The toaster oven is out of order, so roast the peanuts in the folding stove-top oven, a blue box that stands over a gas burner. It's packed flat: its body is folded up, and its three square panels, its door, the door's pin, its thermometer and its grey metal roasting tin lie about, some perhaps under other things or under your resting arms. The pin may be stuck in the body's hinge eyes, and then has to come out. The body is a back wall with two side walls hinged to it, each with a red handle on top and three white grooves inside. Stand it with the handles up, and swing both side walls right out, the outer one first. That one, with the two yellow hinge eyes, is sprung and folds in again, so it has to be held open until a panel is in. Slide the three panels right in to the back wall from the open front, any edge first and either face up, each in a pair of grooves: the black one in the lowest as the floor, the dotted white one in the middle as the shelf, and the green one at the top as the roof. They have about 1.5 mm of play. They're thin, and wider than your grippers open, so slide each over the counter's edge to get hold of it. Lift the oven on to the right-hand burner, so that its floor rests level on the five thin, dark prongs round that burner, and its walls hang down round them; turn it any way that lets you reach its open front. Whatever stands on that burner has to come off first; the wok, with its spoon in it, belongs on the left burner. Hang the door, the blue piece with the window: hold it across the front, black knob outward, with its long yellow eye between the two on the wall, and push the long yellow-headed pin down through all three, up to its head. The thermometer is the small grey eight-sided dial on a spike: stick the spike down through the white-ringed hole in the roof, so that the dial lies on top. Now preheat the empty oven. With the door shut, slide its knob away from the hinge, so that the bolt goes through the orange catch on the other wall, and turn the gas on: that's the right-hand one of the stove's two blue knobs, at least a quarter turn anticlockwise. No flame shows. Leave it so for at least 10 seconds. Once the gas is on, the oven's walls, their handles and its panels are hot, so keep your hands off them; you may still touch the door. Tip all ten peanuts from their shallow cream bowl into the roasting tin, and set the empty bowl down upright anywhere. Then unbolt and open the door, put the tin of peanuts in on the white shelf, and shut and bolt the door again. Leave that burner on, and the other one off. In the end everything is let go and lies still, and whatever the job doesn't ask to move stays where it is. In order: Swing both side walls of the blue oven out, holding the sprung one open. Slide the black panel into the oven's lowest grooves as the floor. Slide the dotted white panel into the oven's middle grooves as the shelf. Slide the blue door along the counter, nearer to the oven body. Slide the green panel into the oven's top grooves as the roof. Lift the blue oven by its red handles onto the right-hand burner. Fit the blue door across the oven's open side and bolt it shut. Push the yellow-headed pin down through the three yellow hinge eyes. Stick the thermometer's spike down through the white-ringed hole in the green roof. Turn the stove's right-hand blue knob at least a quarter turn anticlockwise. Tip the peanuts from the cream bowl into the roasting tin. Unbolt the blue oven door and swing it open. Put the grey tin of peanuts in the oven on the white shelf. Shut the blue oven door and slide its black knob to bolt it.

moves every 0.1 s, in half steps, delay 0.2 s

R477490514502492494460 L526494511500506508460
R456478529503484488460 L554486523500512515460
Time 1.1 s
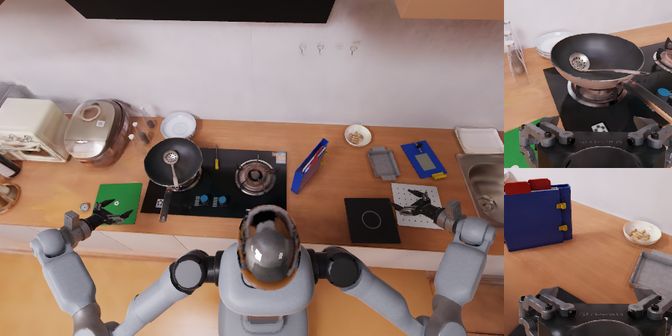C560 R645765363461559571586497550102e627736237 L356763356539557572588500453102e378734231

R444470538504478485460 L571480528500516516460e490458497
R464480523503486488460e516468511 L547488517499512512460e491452493
R467484520503486488461e514464508 L546492515498512514464
R465486521500482484474 L554486523500514516477
R455480529501478482489 L569482528501518519491
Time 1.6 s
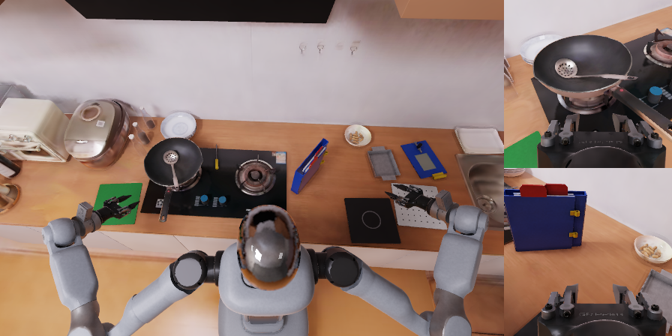C560 R636760369458561567578486561033e631732240 L368760361538562568583510445033e376728232

R455478527503478482500 L569484528500518521500e484462512
R458480526503478482500 L570484526500520523500e483456516
R460480524500480484500e519468528 L566484523500520521500
R459480526501480482500e519466530 L562486524503518519500
R459482526502480480500 L564486524502518521500
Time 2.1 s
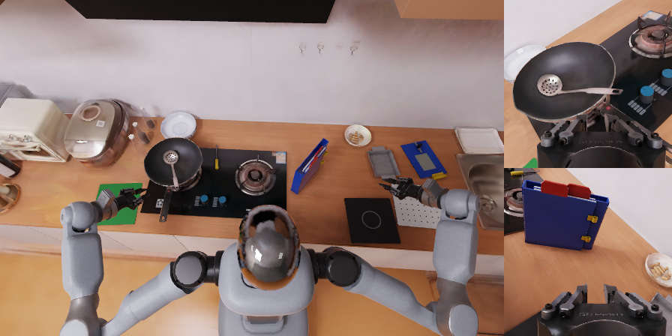C560 R625755376457567560562474574023e635727247 L385756368537569562570524432024e372722236

R462484523501482482500 L559486521501516519500
R461482522501480482500 L561486521503518519500e483480531
R460482524502478480500 L562486524504520522500e482480536
R462484523501482482500 L557488518503516518500
R463486521501482482500 L558488516503516518500
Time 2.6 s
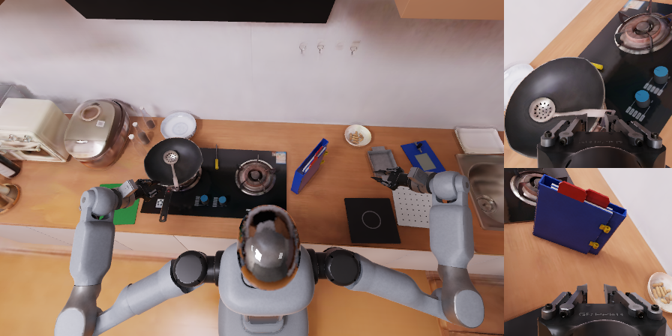C560 R617751381459573554545465582023e639722256 L398753374533574559555536424024e368719243

R460484524500478479500 L563488520504520522500
R465486521500482484500e510476544 L558490516505518518500
R464488523501482482500 L556492514505516518500
R462492523498480477500 L562490517506520522500
R461490520499482481500 L557492512503518518500
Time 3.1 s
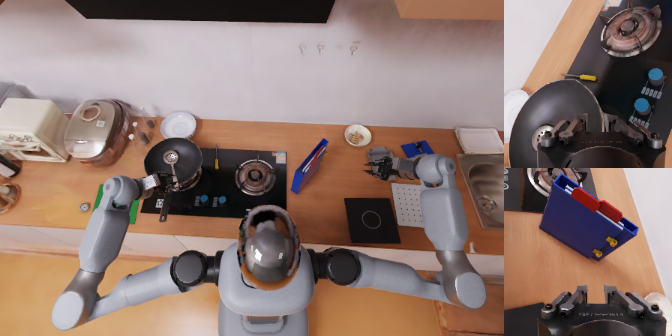C560 R608747387465581548523458588023e643717269 L413750379528577557534548419024e363716256

R465490521501482482500 L555492511504516516500
R464490525500478477500 L562492515507520521500
R463490521499482483500 L554494509506518516500
R465492521499484483500 L554494509506518516500
R464494525498480477500 L561492513509520521500
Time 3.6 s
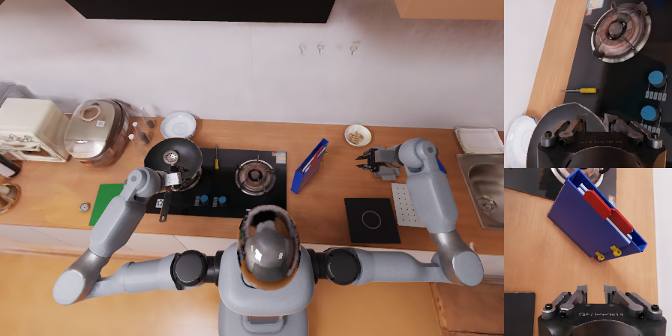C560 R599746393473587541499457590023e644713283 L428749383525579556512555418024e360714272

R465494521499482483500 L554496507506516516500
R467494522499482483500 L552496506506518516500
R468498524498480477500 L561492511509522521500
R472496519499484481500 L550494508506516514500
R474498520497484481500 L550494506506516514500
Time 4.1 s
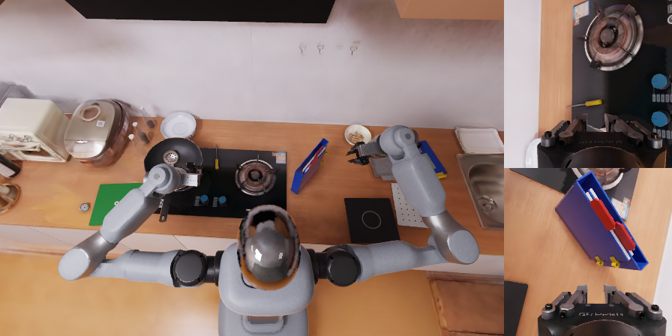C560 R591745398482591536479460589023e643707296 L440747386521579558491560421024e360713287

R468500524496480476500 L559494510509522521500
R472500519497486482500 L551500504506518514500e512476553
R476502520497486481500 L549500503506518514500e514468546
R470504527496480476500 L560498507509522521500
R472502517497484482500 L545500502506516514500
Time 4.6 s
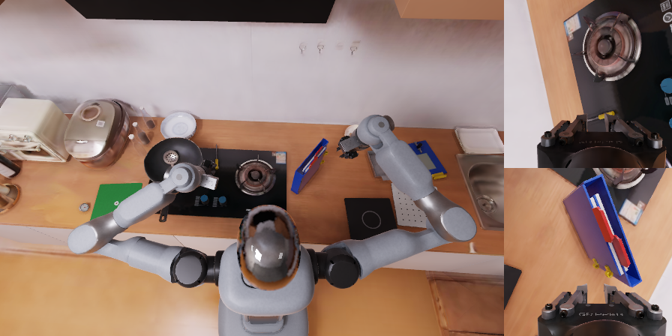C560 R583745403495595532457469585023e637694309 L455746388519578560467562429024e364708307

R476504518497484482500e468444533 L545500502507516512500
R470506525496480476500e454430545 L560498507511524520500
R476502518497486481500 L546500500506518514500e524458540
R478506519497484482500 L544502500506516514500e526452532
R472510525494478476500 L559500504511522520500
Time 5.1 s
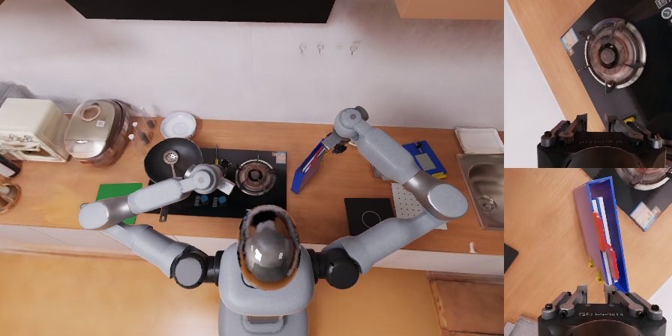C560 R575747408507596529439481577023e628681320 L468746389518576562447561441024e371701322

R475508516497486482500e451440528 L543502502507518512500
R475508516497486482500e444432524 L541502501507518512500
R477506525495480474500 L559500504509524519500e547444540
R476506518497484482500 L544502500506516514500e535446524
R494504507499496496500e471466500 L537500502507516512500
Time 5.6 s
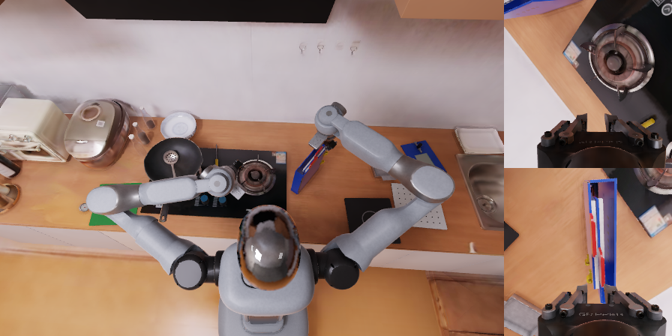C560 R568749413520594528424497565023e617670328 L482746390520574565428556458024e379692331

R504502501e479460486 L558504502510524517500
R508496502 L541500503507516510500
R506498502 L541502501507518510500e535462516
Re478470490 L558502502512526518500e552450523
Re472462488 L567506498513530520500
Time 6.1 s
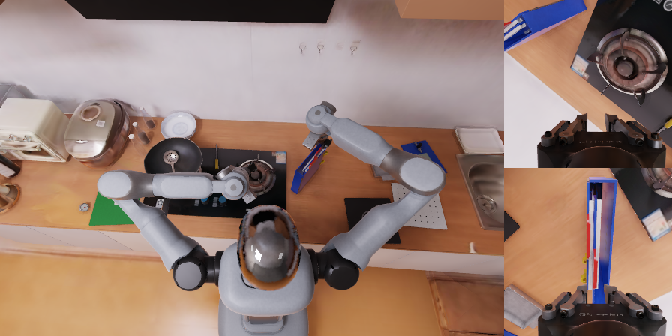C560 R567749414521594527423499564023e610663329 L494746391522571567417550475024e390682340

R506494502 L568504500514528518500
R504498501 L569506499512528518500
Re481476493 L569504499512530518500
Re475470491 L566504500512530518500
R506496502 L566504500512530518500
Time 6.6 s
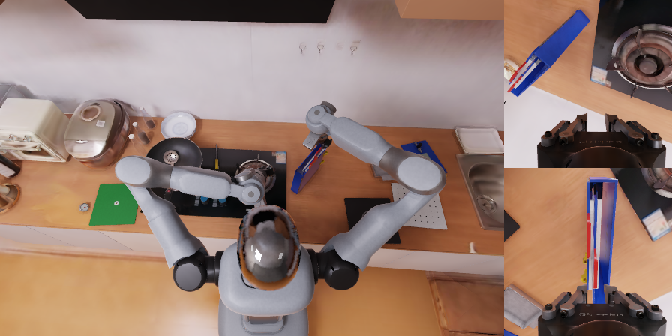C560 R567750414521594527423498564023e607658328 L510747390528568568407537502024e403674346

L566504500512530516500
L566504500512532516500
Re481480495 L566506500512532516500e547478509
Re475476493 L566504502512530516500e548480507
R504496501 L537502502508516508500
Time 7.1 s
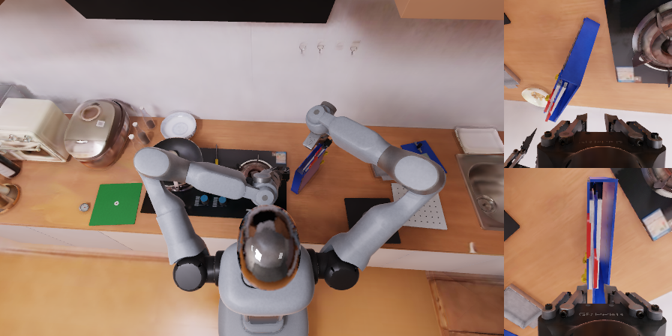C560 R567750414521594527423498564023e604655327 L528748389538565565408520533024e416670351

L532500503507514506500
L542504499508520508500
L541502501506520508500
Re483484495 L520502503503510505500
Re481482495 L515500504503508505500
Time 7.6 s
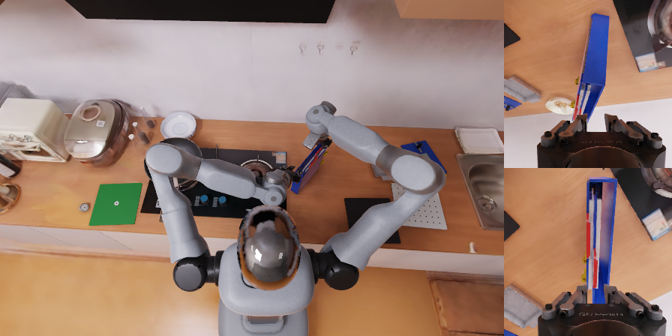C560 R567749414521594527423499564023e601652325 L542749388546564561416508554024e425668353

R504498501 L521502500505510505500
L520500502505510504500e507514510
L516502500503508503500e503518511
L514500502501506502500
L515498500501506502500
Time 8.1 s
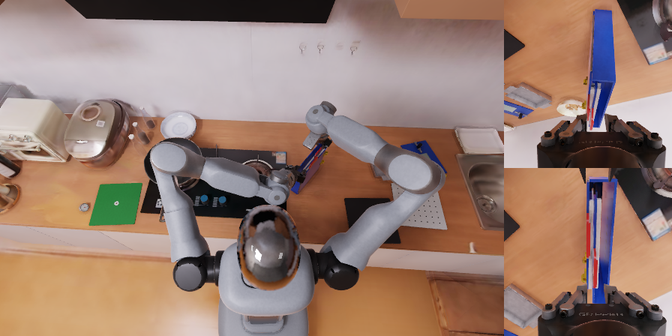C560 R567749414521594527423499564023e599649325 L546750389548564560420503560024e427668354

Re487490496 L515498500501506502500
Re487488496 L515498500504506501500
L512498501504506501500e502514509
L504502499e498514508
hold
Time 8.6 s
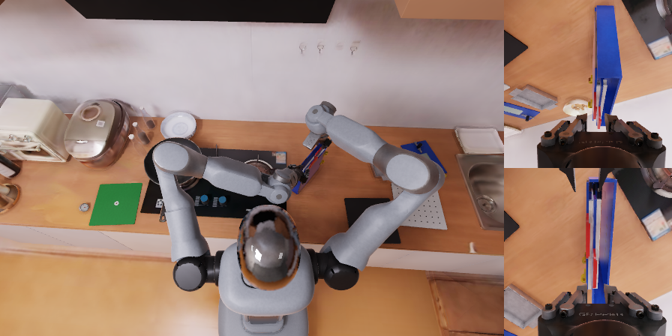C560 R567749414521594527423499564023e598648324 L549750389550564559423500564024e428669355

hold
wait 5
R507518506500500500494 L513516520500500500492
R511538513500500500494 L525532538498498499492
R514544510 L526542541498498501494
R510536507 L524536540
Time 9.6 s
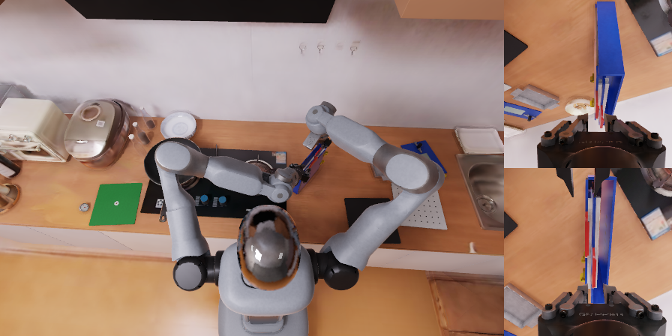C560 R568752416521594528423498564018e598649325 L552753392550564558424501565018e430673357

R509526507 L519530530e517540521
R509524507 L514526523e509542519
R509522507 L516522517
R507524506 L516518517
R507524506 L514520516
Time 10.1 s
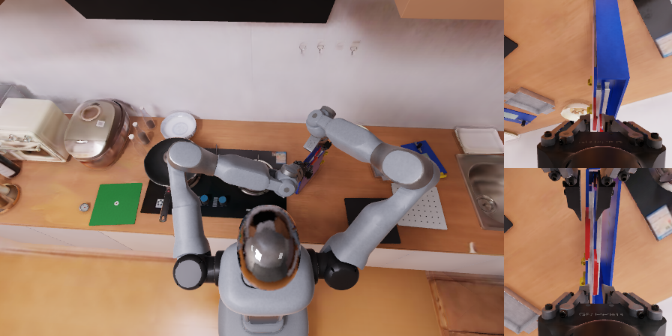C560 R570759418521594528423499564017e598652329 L557759399550564558424500565016e435681362

R507524504 L514522516e509534513
R506514502 L507514510e503528511
R504506501 L501506502
R502502501500500500483 L502498501500500500484
R502502501498500499483 L502500501500500500484
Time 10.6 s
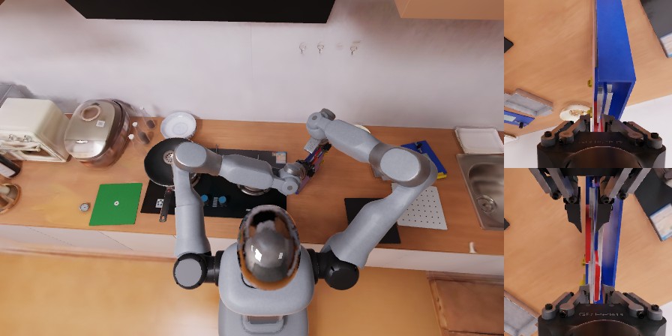C560 R571763419521594527423499564017e598653331 L559763402549565558424500565016e437686363

R500502500498500499492 L501500498500500500492
R500502500501500498495 L500500500500500500495
R502502501500500500495 L500500500500500500495
R502502501500500500495 L500500500500500500495
hold
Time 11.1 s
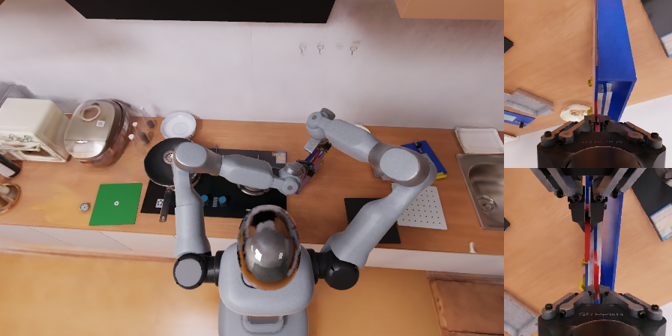C560 R571763419522594527423499564006e598653331 L560763402550565558424500565006e436686363

hold
L508500492500516500495
L514500485500532500495
L513500483500536500495
L511500482500536500495e455514496
L509500482500538500495e457516496
L510500480500536500495
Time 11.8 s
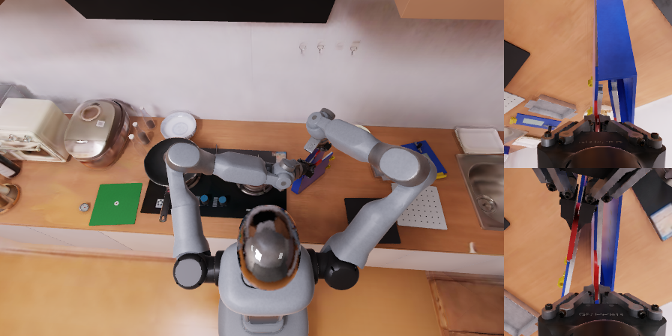C560 R571763419521594527423499564006e598653331 L563763399563564543443500582006e430686362

L508500479500536500495
L506500479500538500495
L504500478498536499495
L502500478498536499495
L502500478500536500495
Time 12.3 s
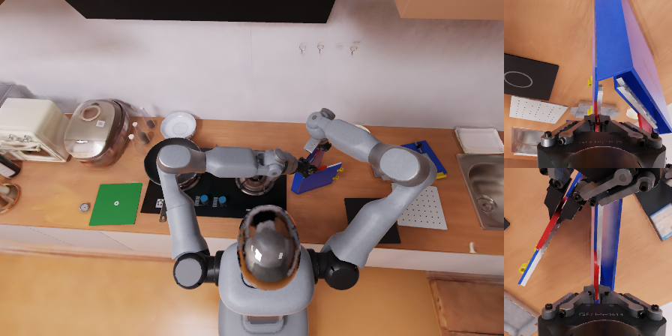C560 R571763419521594527423499564006e598653331 L566763392574564519476500597006e424688361

L500500479500536500495
L498500477500538500495
L498500479499538502495
L496500478499536502495
L495500480500536500495e523512508
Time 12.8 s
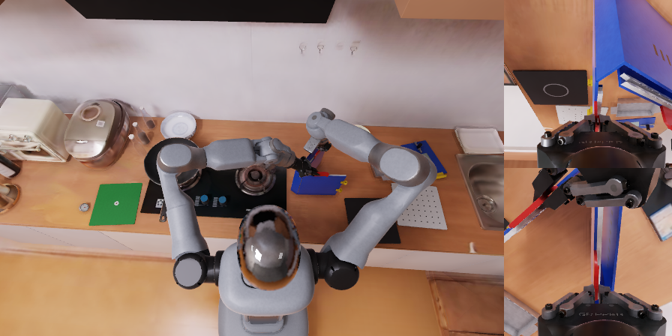C560 R571763419521594527423499564006e598653331 L567763386577564494508500600006e424688362

L493500479498538499495e526516511
L493500479498538499495
L496500491500520500495
L496500493500516500495
L493500488500524500495
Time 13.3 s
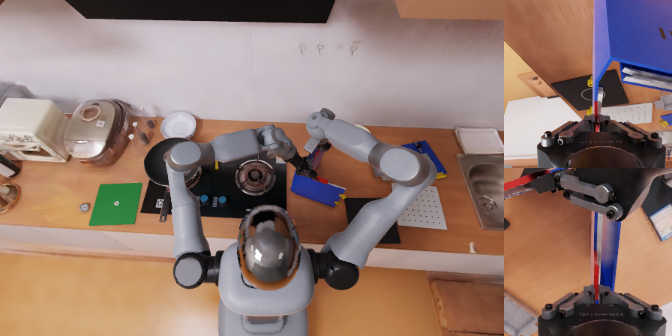C560 R571763419521594527423499564006e598653331 L565763380570564469541500591006e432690364

L493500490500524500495
L497500495500512500495e509520507
L497500497500510500495e507524506
L494500492498516499495
L493500490498520499495
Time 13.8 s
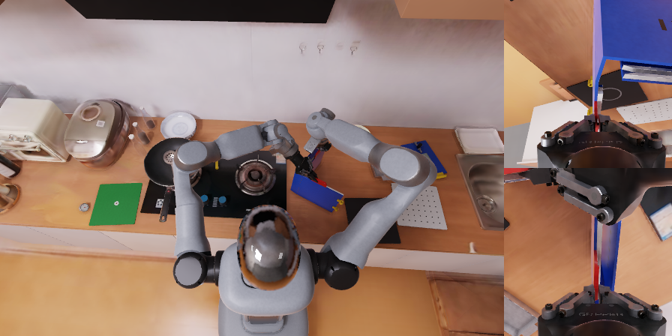C560 R571763419521594527423499564006e598653331 L564763378564564458554500584006e436692365

L494500492500518500495
L497500495500510500495
hold
hold
hold
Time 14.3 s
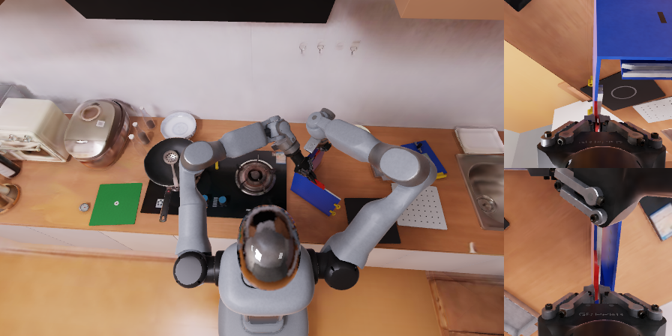C560 R571763419521594527423499564006e598653331 L562763376558564450564501577006e440694366

R508502492500484500495
R518502488500468500495
R523502484500464500495
R523502484500464500495
R525502486500462500495
R524502488499462502495
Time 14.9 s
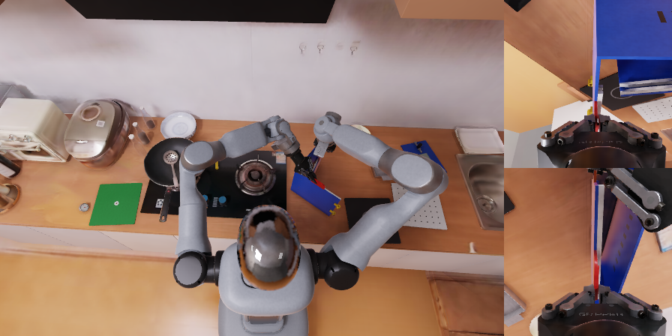C560 R575763417514594532409499541006e606655324 L562763376559564450564500577006e441694366

R526502489498464501495
R525502491498466501495
R527502493500464500495e550538468
R526502495500464500495
R526502497499464502495
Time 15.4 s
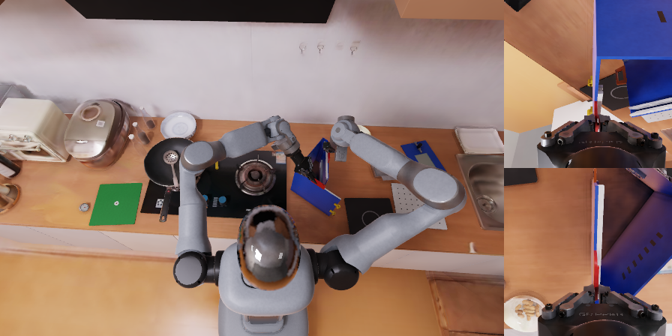C560 R581763415501594535400499506006e617659316 L562763376559564450564500577006e441695366

R527500499499464502495
R531500500498466499495e448436492
R535502501497466497494e467464499
R534502505499466496494
R531500507501466498494
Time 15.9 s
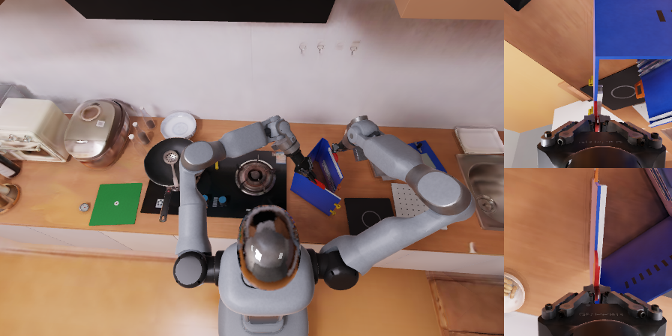C560 R586763416488594533405498470007e616657312 L562763376558564450565501576006e441695366

R528500512500464500495e492498512
R527500516500464500495e470482525 L501500504
R518500509499482498495
R514500508498486499495
R516500511500478500495e472488525
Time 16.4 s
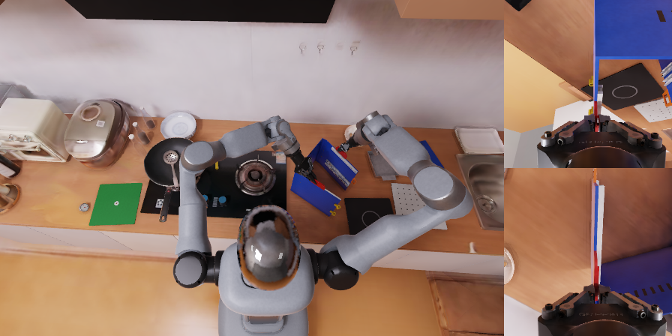C560 R592763418479594528418499443006e614656315 L562763376558564450565501576006e441695366

R516500511500478500495e470486527
R513502506501488498495
R509500507501490498495
R510500509501486498495
R512500510498484499495
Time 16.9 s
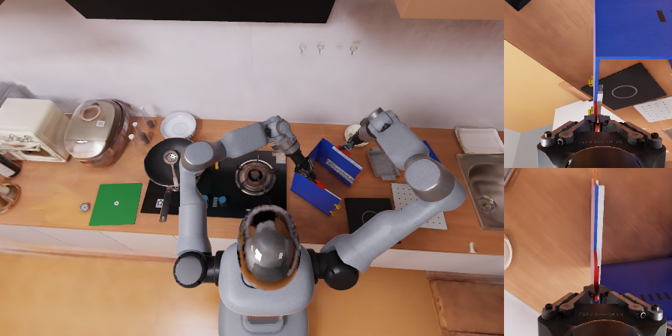C560 R595763420474594525429499430006e610655319 L562763376558564450565501576006e441695366

R510500509498484499495
R508500508501490498495
R505500505
hold
hold
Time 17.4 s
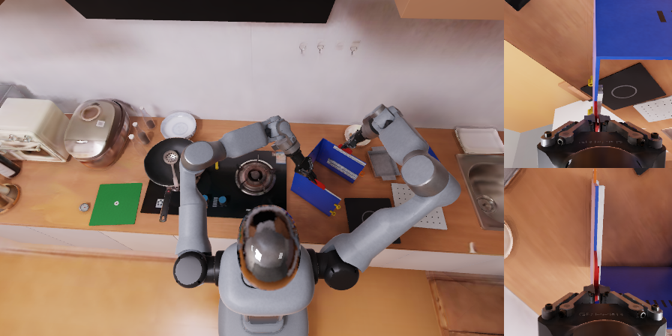C560 R596763421472594521437499423006e610656322 L563763376558564450565501576006e441695366

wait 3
R501500502500500500519
R501500502500500500519
R501500502501500498515
R499496504
R497496503
R495496503
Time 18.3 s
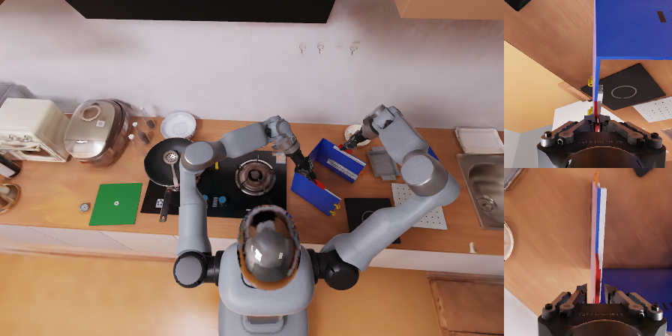C560 R597764421473594521437499423024e610657322 L562763376558564450565501576006e441695366

R495496503
R495496503
R496496501
R498496501
hold
R510458493
R521416483
R528428489504506501500
R523464492503512503500
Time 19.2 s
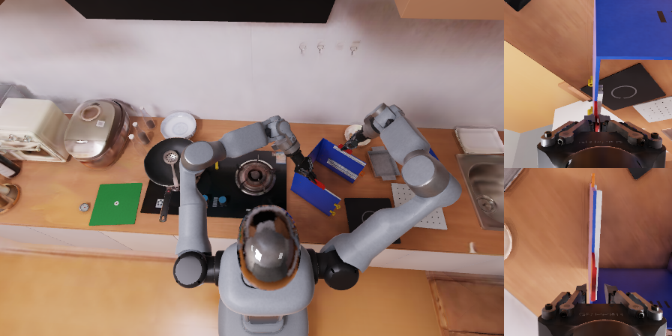C560 R598756419472594520437498422024e610655319 L562763376558564450565501576006e441695366

R524490480500524508500
R527494476499534510500
R531498471499536510500
R529498471501536511500
R527498470501536511500e497480458
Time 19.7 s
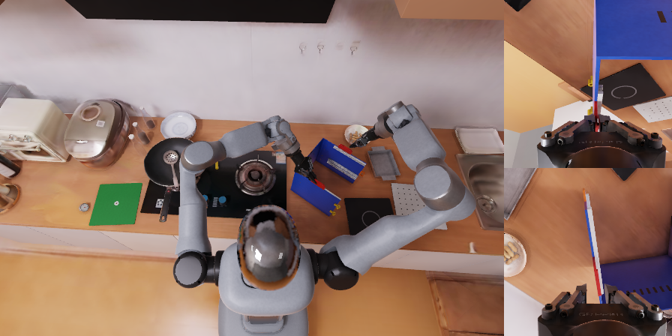C560 R605751415473592527421494440024e613652309 L562763376558564450565501576006e441695366

R528498468499536510500e482470466
R536498468498536508500
R533498470499536510500
R529500469499536510500e479474469
R528502468499536510500e464464480
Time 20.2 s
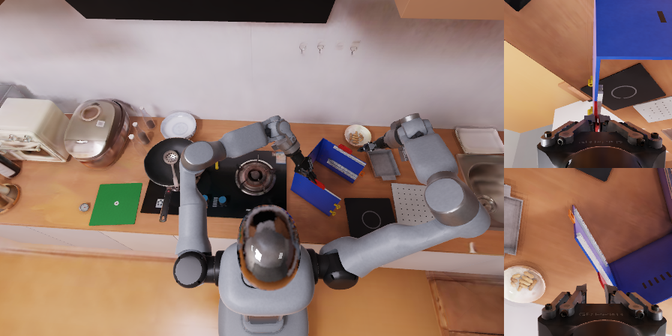C560 R613750408475589537406486470024e613648299 L562763376558564450565501576006e441695366

R536504468498536508500
R534506468500536508500
R529506469499536510500e464472488
R528508468499536510500e454468500
R536514468498536508500
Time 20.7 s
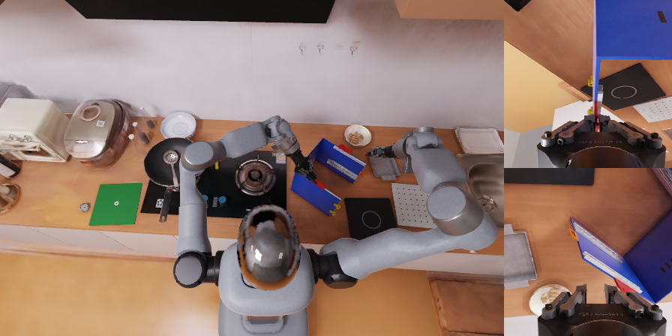C560 R620751402479587545403475503024e608644293 L562763376558564450565501576006e441695366

R529518469497536510500
R528520473500536508500e475484501
R526522474500536508500e471484506
R525530470497538510500
R522532473497536510500
